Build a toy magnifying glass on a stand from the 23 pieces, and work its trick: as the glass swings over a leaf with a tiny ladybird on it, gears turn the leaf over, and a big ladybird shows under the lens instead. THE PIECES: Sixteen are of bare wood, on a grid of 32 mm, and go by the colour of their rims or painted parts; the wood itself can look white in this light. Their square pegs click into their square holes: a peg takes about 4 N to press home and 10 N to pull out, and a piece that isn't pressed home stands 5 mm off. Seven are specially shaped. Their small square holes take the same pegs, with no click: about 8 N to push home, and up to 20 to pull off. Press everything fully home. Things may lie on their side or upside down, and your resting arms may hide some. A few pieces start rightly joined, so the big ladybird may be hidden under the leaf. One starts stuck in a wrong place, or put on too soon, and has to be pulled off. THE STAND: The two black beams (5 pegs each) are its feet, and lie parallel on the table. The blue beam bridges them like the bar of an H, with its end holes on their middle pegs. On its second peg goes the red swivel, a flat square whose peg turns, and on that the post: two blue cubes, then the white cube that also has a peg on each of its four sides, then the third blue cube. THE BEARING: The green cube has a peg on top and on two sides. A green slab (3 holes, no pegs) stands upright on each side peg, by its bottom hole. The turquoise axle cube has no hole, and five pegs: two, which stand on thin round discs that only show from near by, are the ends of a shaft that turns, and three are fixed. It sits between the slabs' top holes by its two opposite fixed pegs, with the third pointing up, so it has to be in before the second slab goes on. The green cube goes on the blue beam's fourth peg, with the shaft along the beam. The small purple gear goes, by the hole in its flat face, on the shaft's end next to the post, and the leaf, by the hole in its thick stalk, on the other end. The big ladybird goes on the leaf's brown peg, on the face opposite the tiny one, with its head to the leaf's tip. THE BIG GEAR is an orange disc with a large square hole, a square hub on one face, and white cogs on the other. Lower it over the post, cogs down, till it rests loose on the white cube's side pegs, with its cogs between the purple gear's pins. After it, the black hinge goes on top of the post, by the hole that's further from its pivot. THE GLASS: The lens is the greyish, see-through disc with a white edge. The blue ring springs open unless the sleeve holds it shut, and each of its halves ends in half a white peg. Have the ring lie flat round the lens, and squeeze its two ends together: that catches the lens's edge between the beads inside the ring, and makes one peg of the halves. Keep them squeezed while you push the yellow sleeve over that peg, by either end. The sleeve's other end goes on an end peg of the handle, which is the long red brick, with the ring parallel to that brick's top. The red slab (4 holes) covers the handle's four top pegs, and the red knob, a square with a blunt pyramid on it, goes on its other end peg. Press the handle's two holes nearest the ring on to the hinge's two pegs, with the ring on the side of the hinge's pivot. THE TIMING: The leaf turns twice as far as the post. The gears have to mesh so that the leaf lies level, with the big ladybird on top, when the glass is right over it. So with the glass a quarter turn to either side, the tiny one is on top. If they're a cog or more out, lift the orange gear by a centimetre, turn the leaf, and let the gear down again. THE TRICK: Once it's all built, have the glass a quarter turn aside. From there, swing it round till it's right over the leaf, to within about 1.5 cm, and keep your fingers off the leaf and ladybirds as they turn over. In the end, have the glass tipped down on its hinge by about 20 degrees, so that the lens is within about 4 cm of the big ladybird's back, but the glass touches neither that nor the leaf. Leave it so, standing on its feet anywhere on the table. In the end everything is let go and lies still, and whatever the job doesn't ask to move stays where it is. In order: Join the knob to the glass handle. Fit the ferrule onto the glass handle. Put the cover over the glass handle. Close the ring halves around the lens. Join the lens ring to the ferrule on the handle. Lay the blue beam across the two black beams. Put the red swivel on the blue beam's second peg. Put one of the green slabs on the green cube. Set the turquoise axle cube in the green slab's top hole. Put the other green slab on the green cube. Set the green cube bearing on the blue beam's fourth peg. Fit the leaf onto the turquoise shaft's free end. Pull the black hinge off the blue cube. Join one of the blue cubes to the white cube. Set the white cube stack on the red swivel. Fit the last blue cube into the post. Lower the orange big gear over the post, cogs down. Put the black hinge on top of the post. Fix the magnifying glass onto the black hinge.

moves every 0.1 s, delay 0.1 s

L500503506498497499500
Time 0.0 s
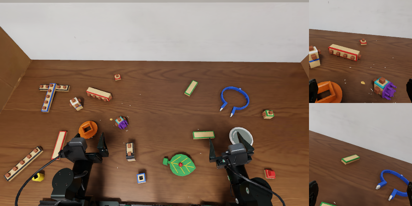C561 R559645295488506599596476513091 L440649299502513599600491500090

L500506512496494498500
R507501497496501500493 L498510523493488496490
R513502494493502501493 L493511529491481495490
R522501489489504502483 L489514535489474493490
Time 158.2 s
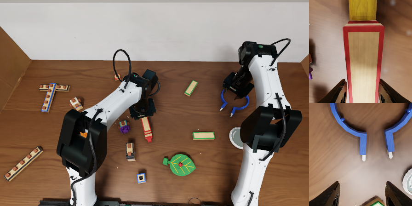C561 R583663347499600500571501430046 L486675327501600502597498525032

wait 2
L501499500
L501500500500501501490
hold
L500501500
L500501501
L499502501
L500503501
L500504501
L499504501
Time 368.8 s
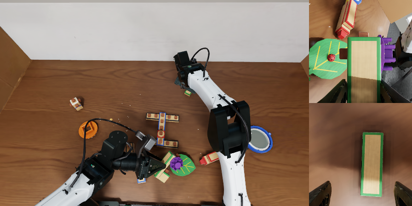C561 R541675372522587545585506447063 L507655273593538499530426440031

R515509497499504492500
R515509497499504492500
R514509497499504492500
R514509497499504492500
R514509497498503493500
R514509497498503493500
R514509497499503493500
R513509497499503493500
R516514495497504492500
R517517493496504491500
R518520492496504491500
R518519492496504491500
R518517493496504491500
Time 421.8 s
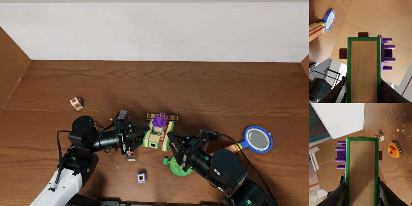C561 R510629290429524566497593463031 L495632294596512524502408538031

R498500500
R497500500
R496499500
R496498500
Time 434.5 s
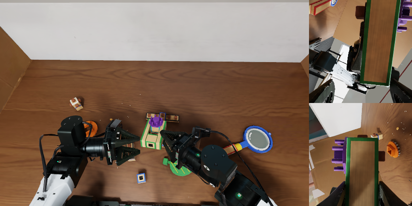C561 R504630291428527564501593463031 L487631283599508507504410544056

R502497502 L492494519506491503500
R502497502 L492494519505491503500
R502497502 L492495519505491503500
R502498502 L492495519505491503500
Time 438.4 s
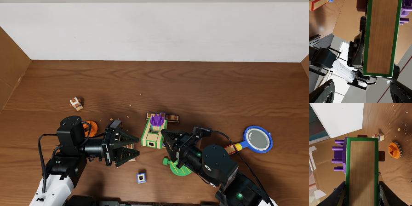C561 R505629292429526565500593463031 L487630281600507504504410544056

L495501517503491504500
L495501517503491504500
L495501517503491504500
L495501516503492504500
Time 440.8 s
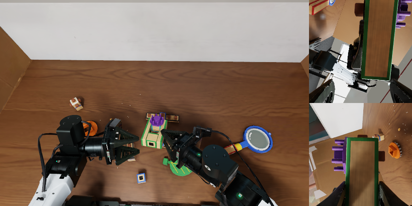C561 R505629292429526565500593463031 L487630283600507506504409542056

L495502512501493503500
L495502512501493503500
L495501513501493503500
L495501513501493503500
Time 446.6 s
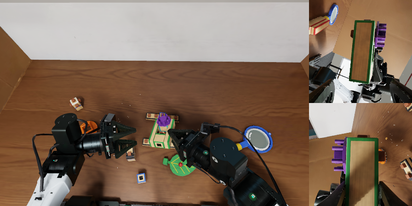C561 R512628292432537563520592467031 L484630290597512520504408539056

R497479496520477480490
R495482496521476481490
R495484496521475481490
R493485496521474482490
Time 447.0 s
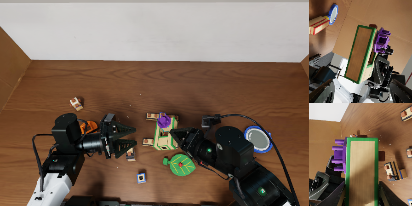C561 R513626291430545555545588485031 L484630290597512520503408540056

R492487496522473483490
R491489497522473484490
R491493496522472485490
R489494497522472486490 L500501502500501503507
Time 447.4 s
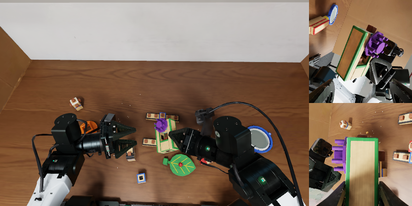C561 R513628291429553546563577509031 L484630290597512520503408540056

R488497497521471487490 L499501505500501506507
R486500497521471488490 L499497507505503509514
R485502497521470489490 L500495508512505511511
R483508495520470491490 L501497508518508514521
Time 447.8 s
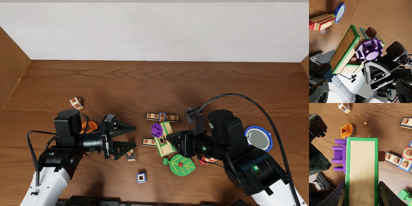C561 R511632290427559536569562537031 L484630290597519518509413548070

R480514493519470492490 L501501509520510517516
R479516493517472494490 L502509509522511519508
R479519492514475495490 L501516510524512520500
R481521491509480496490 L501521507520511518500
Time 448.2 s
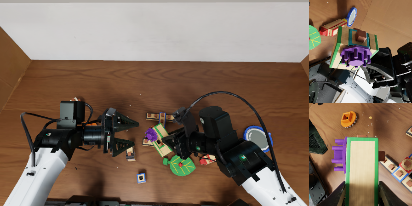C561 R507636290426561529562547563031 L484631292594533512526411537089

R483520491506484498490 L500523507516509516500
R487514492503489500490 L500521505512507513500
R491509492501492500490 L500518503508506510500
R493499494501494502490 L500509502507504506500
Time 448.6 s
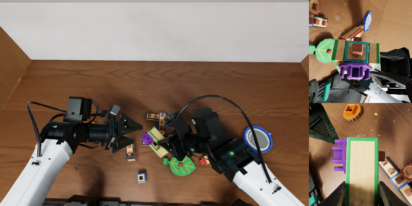C561 R504641290425562525556539573031 L484637293589545511542412521089

R493492497502495503490 L499502501506503503500
R493492497501496503490 L500499500504502502500
R493493497501496503490 L501498500503502501500
R493493496501496503490 L501497500503502500500
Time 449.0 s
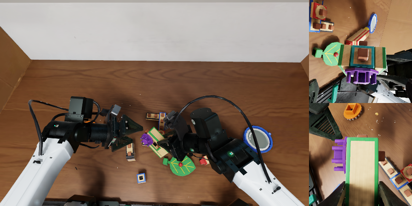C561 R504641290425562524556538574031 L484639294587548511546413518089

R493493496501496503490 L501497499503502500500
R493493497501496503490 L501497499502502500500
R493493497501496503490 L501497499
R493493497501496503490 L501497499
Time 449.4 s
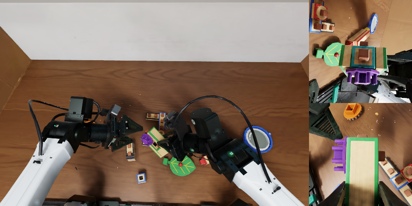C561 R504641290425562524556538574031 L484639294587548512546413517089

R493493497501496503490 L501497499
R493493496501496503490 L501497499
R494494497500497502490 L501497499
R495495497500497502490 L501498500
R496495498 L501499500
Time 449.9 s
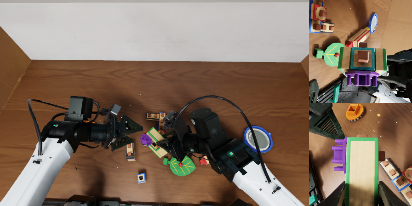C561 R503641290424561524554539575031 L484638294587549512547413515089

R496495498 L501499499
R496495499
R496495499
R496495499
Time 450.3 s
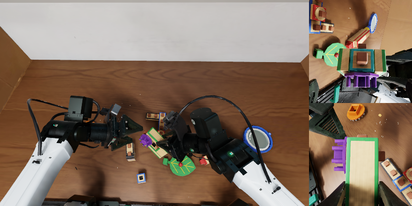C561 R503640289424560523553539575031 L484638294587549511547413515089

R496496499
R496496499
R496496499
R497496499
R496496499
R497496499
R497496500
R497496500
R499501499500500500490 L506508500
R500505498499500499490 L512515500498500499500
R500506498 L516521499496500499500
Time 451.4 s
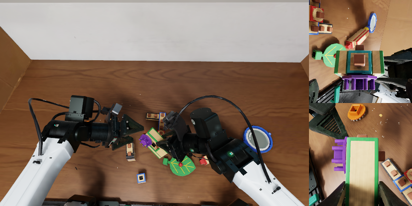C561 R503640289423560523553539575031 L485638295587547512546412511089

R501506498 L515527495491499500500
R501506498 L512525495491498501500
R500506498 L509525497491497502500
R501506498 L507525497491497503500
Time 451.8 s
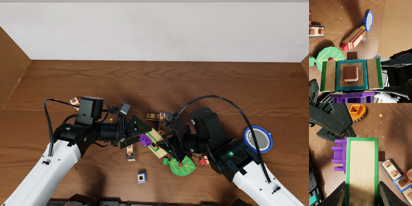C561 R503640289423560523553539575031 L491639295589545510544411507089

R501506498 L505524498492497503500
R500506498 L502523498493497503500
R500504498 L502520499494497503500
R500502499 L503519500495497503500
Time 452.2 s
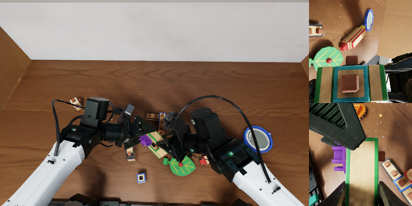C561 R503640289423560523553539575031 L494641295589545509544411509089

R499501500500500500490 L504518501495497503500
R498499499 L504517501495497502500
R498499498 L502516499495498502500
R497498496 L500515497495498501500
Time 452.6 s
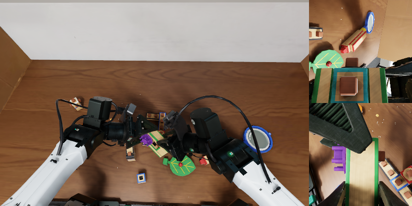C561 R503641290425561525555537575031 L496642296588546510545411510089

R497498496499498502490 L500515496495499501500
R497498496499498502490 L500515496496499501500
R497498496499498502490 L500515496496499501500
R496498496499498502490 L500515496496499501500
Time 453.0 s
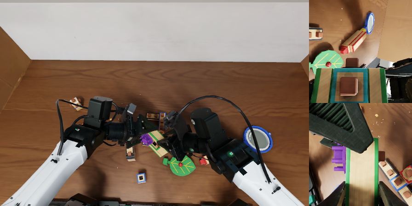C561 R503641290425561525555537574031 L496642296588546510545411510089

R496498495499498502490 L499514496495499502500
R497499496 L499515496495499502500
R498500496 L498514497495499502500
R499500497 L498514497495498501500
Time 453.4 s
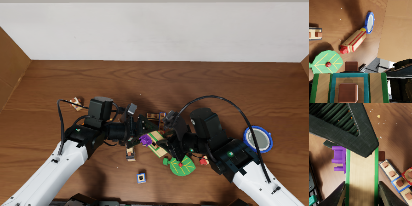C561 R503640290424560524554538575031 L497642296588546510545411510089

R499500498 L498514497496498501500
L498513497496498501500
L498514496496499502500
L498520493494499502500
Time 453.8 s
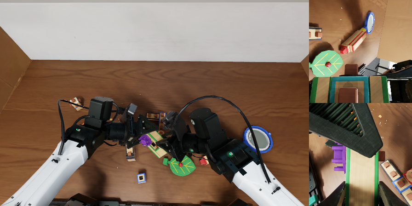C561 R502640290424560524553538575031 L497642296588546510545411510089

L498524490493499502500
L497527489492499503500
L497524491493499502500
L497519494494499502500
L497517495495498502500
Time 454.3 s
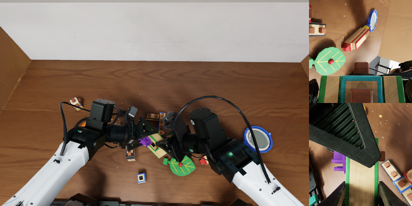C561 R502640289423560523553538576031 L496645294588547508546412513089

L498509499497498501500
L498501504499498501500
L498502503
L498502504
L498502503
L498502503
L498503503
L498503503
L498503503
L498503503
L498503503
L498503503
L498502503
L499502502
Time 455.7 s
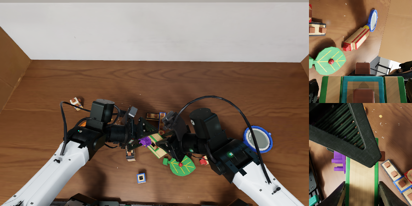C561 R502640289423560523553539575031 L497645294588547508546412513089

L499502501
L499501501
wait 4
L500501501500499500460
L500501501500500500460
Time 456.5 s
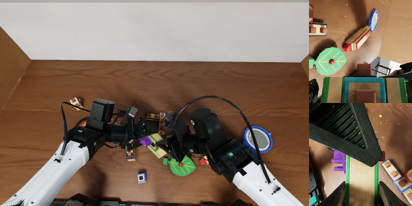C561 R502640289423560523553539575031 L496645295588547508546412514078

L500501500500500500460
L500500500500500500460
L500500500500500500460
L500500500501500500460
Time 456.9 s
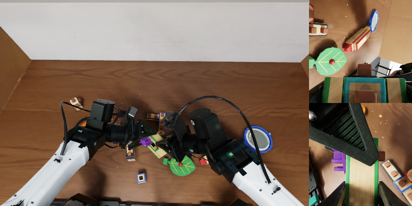C561 R502640289423560523553539575031 L496645295588547509546412514064

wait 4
R501500500500500500526
R501500500500500500526
R500500500500499500521
hold
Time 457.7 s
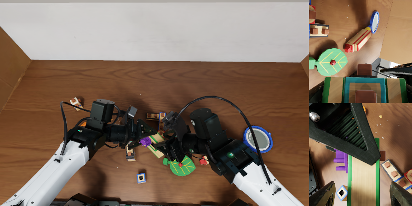C561 R502640289423560524553539575055 L496646295587548509547413514064

hold
hold
hold
hold
hold
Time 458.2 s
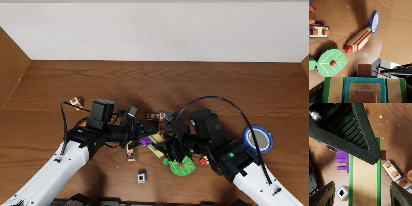C561 R502640289423559523553539575055 L496646295587548510547413514064

hold
hold
hold
hold
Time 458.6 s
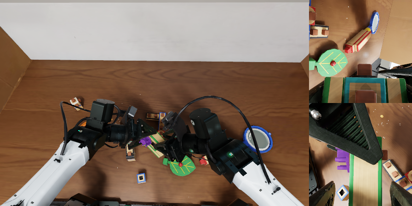C561 R502640289423560523552539576055 L496646295587548510547413513064

hold
hold
hold
hold
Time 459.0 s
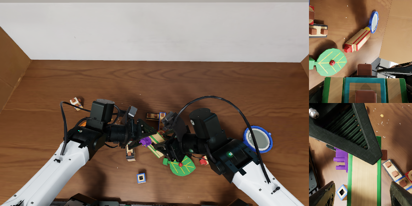C561 R502640289423560522552539576055 L496645295587548509546412513064

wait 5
R506491498501500501500
R512484495502500501500
R519475495504500502500
R522466496507500503500
R517471499506499503500
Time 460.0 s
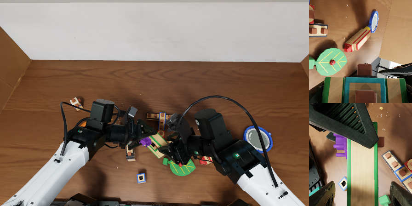C561 R507639286425562521554541574055 L496646295588548509546412514064

R511479500505499503500
R507486501503498502500
R504489500503499502500
R501488502504499502500
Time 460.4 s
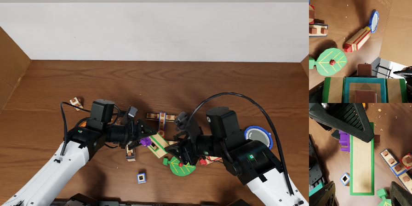C561 R511635286424562521553541574055 L496646295588548509546412514064

R500490502504500502500
R501491502504500502500
R501491502503500502500
R501491502503500502500
R501491502503500501500
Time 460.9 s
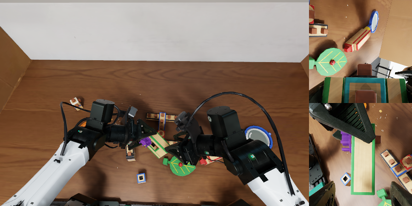C561 R511635285424561521553540575055 L496646295588548509546412514064

R501491502503500501500
R501492502503501501500
R501492503503501501500
R501493502503501501500
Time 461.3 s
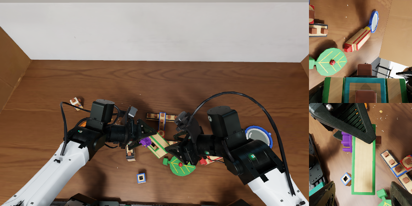C561 R511634285424561521552540575055 L496646295588548509546412514064

R501493502503501501500
R501493502503501501500
R501493502503501501500
R501493502503501501500
R501493502
R501494503
R500496503
R500497503
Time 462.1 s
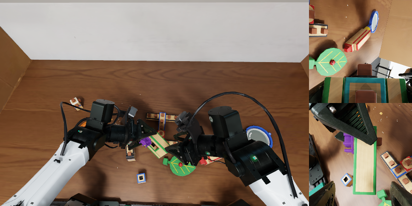C561 R511633285423560521552539576055 L496646295588548509546412514064

R501497503
R501498502
R501497502
R501498503
R501498503
R501497502
R501498502
R501497502
R501497502
R501498503 L489497504501499500490
R502498504 L478493507501498500490
R500507501500499497500 L463492507503498500490
R498516498499496493500 L457488507507501499490
